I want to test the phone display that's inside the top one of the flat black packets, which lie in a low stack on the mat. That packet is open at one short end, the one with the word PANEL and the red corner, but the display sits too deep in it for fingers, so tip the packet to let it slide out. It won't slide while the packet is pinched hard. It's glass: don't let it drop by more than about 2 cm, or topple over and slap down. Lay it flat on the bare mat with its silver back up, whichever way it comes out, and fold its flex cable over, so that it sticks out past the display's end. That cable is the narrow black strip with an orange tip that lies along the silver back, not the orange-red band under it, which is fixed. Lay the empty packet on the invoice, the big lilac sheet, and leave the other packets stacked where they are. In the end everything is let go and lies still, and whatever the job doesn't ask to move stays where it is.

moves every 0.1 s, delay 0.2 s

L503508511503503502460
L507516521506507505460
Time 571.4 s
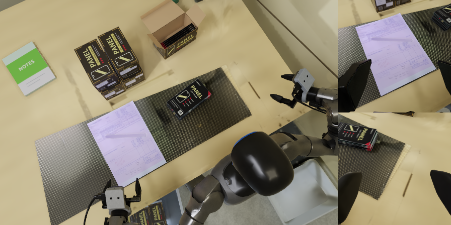C577 R591703325432559544557506582082e630694272 L461701246495559581600498507082e496696195

L515530541512515509469
L520541553514519513487
L526547563515525516500e500538516
L530548566513528520500e496535523
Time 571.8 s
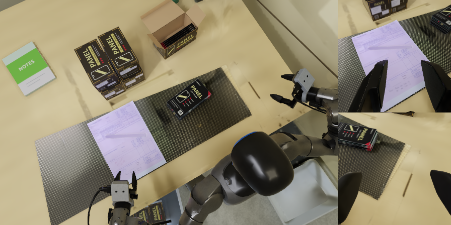C577 R591703325432559544557506582082e630694272 L463708254499549587600505499039e496703197

L533544564511530524500
L534541559509531526500
L535535550504531529500
L534530543501530530500
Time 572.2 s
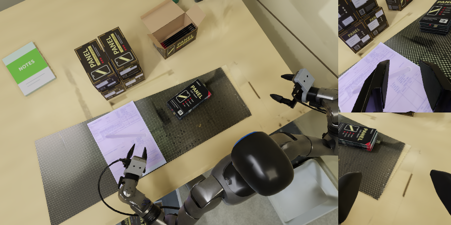C577 R591703325432559544557506582082e630694272 L473724275517535592591531471036e495717206

L533522534498529531500
L531516530496528531500
L530512526495527532500
L528510524495526532500
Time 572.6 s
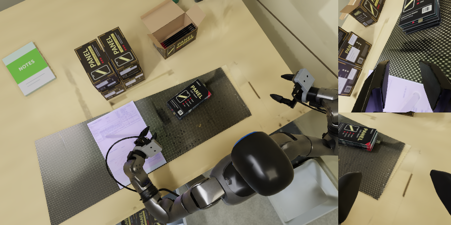C577 R591703325432559544557506582082e630694272 L483734289535543583559559445036e489721218

L528510523495526533500
L528509524495526533500
L527508524495525532500
L527509523495525530500
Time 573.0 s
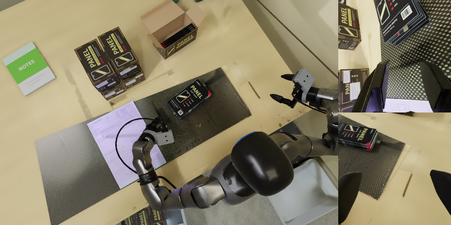C577 R591703325432559544557506582082e630694272 L491738298538561569513570430036e485720229

L522507518496520524500
L515506513497515519500
L508503507498508511500
L504499504500504505500
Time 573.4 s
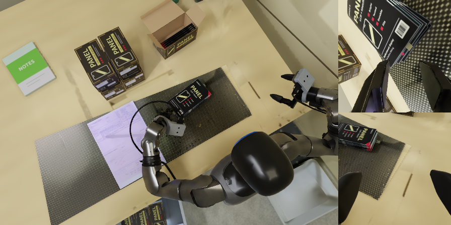C577 R591703325432559544557506582082e630694272 L497741305533575557475565429036e483718240

L502497503
L502495503
L503494503
L503494503
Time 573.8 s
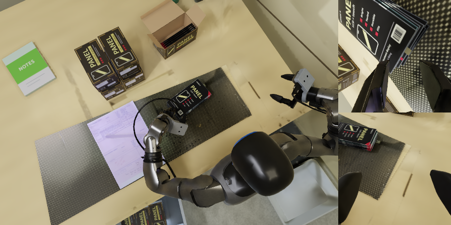C577 R591703325432559544557506582082e630694272 L498743305530580553465561428036e483717243

L503495503
L502497502
L501498501
hold
hold
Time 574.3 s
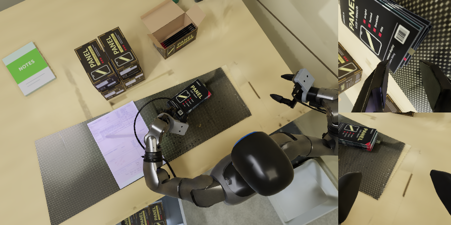C577 R591703325432559544557506582082e630694272 L499742306530579553464561430036e483717243

hold
L501505504
L503512507500502500500
L502517507
L500518504
L499515502
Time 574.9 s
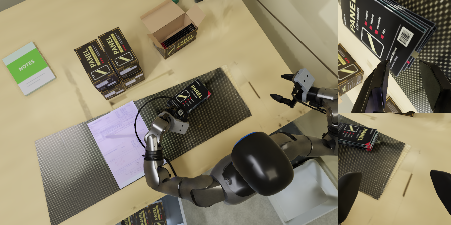C577 R591703325432559544557506582082e630694272 L500744308531578554463562431036e484718244

L499514500
L499510499
L499507498
L499506497
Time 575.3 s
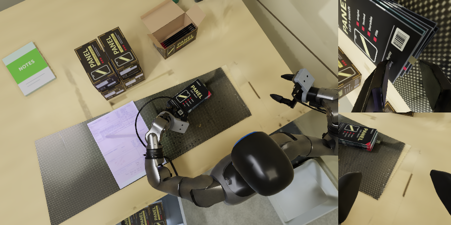C577 R591703325432559544557506582082e630694272 L500747309531578555463563432036e485719245

L499506497
L499506497
L499506497
L500506497
L500504498
L500503498
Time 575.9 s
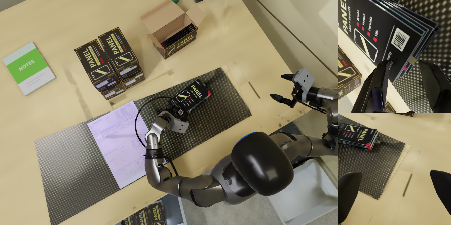C577 R591703325432559544557506582082e630694272 L500748310532577555463563432036e485719245

L500504498
L495503495
L491502492
L483501486
L476502482
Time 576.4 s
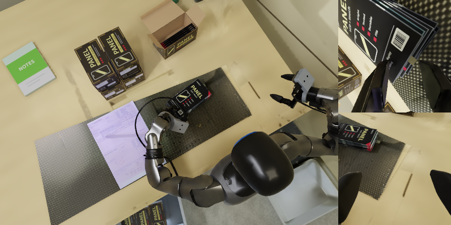C577 R591703325432559544557506582082e630694272 L500748309532577555463564433036e485719245

L476502482
L478502483
L486498489506500496500
L495491498517500490500
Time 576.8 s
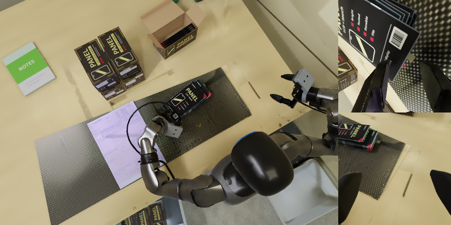C577 R591703325432559544557506582082e630694272 L493749304531578554462562431036e483717241

L504488510527500486500
L507490516531500485500
L511493520529500486500
L511495519524500488500
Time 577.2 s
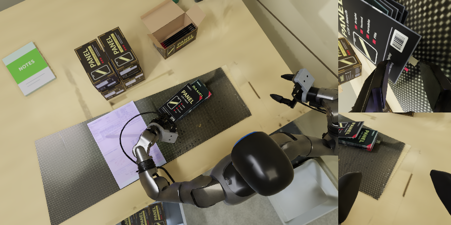C577 R591703325432559544557506582082e630694272 L493749304540563567472578444036e484719236

L506497512514500494500
L501497505507500498500
L498496502
L499496502
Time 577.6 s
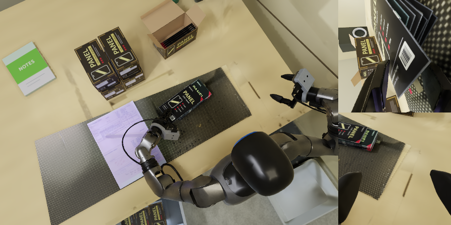C577 R591703325432559544557506582082e630694272 L497749310546539579483592465036e488724238

L499496501
L499495502
L499495501
L500496501
L500496501
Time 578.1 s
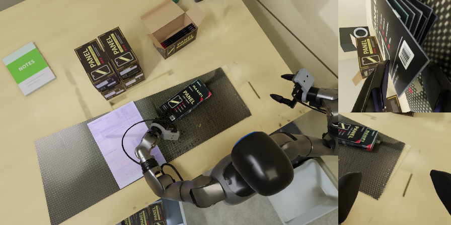C577 R591703325432559544557506582082e630694272 L497749310546539580482592466036e488724238

L500498501
hold
hold
hold
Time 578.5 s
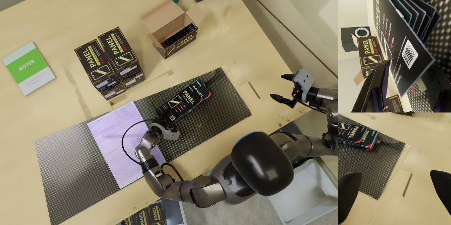C577 R591703325432559544557506582082e630694272 L497749310547538580483593466036e488724238

L500500500500500500464
L500500500500500500464
L499503499498500501479
L499510496496500502484
L499509496496500502484
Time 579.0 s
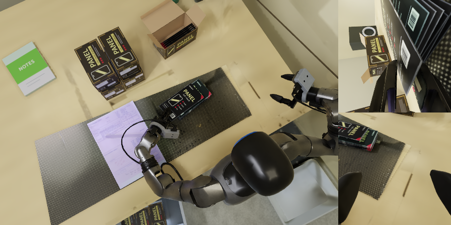C577 R591703325432559544557506582082e630694272 L497745312547532582485595471017e487724238

L499509496496500501484
R492506501500494502500 L499508497496500501490
R485513503501488503500 L499508497497499501490
R476522504502479505500 L500495498504500501490
R470528504502473506500 L502482499510501501490
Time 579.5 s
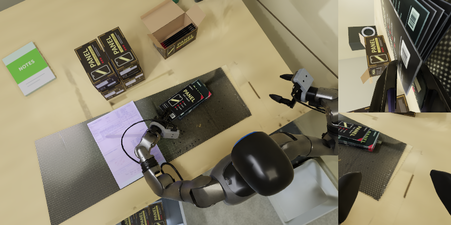C577 R590704325429557541554507584082e630695273 L497745312547533582485594471017e487724238

R468531501502471507500 L503466500513502502490
R469533498501471507500 L503452501514502501490
R470533493501470507500 L516451492507504504487
R472533490502470507500 L529456483500505507491
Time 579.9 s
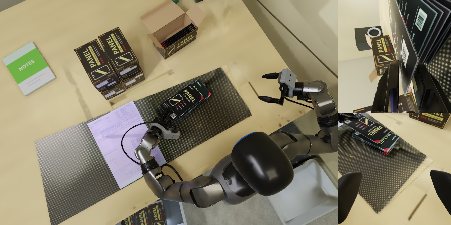C577 R579713327415550518525508596082e629700277 L497740311547528584482596479012e487724236

R475533486502471507500 L549461473498509509492
R477532483502471506500 L561467468497512509492
R479531479501471506500 L561478470497511511492
R480531477501471506500 L557489474495510512492
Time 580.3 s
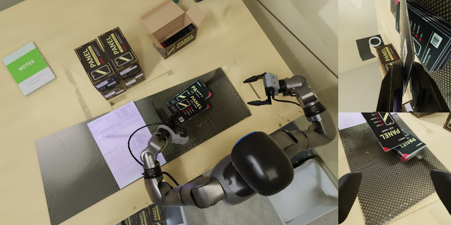C577 R567724326409541488490506599082e625706284 L507731303548540578467590474009e486722231

R485527478501476505500e486511517 L541504485495507511492
R489522481501481503500e490505514 L527512495497504508492
R495512488500489501500 L513509501499502504492
R497502494500495502500 L508500502
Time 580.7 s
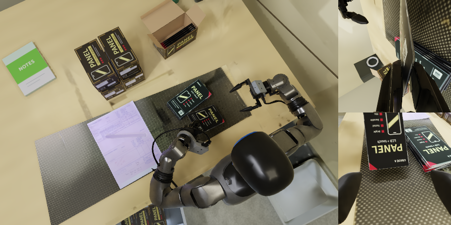C577 R560733321414534463462503592082e620712291 L521730295548555569450581470009e487722230

R499499498 L506495502503502498492
R498497499 L505495501503501497492
R498496500 L505496501503501497492
R498496500 L505495501502501497492
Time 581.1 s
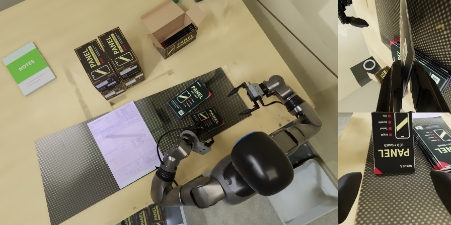C577 R558737318417534456454504589082e619712293 L523733295545559567445577469009e487723231

R498496500 L504495502502501497492
R499497500 L503496501502501497492
R499497500 L503497501
L501498501
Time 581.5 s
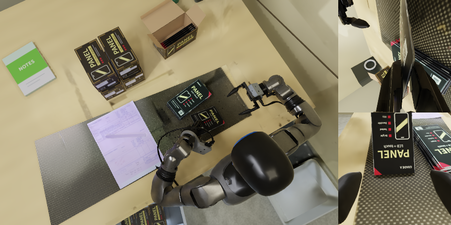C577 R558737318417534455453503588082e619712293 L524733295545558568446578470009e488724231

hold
hold
hold
hold
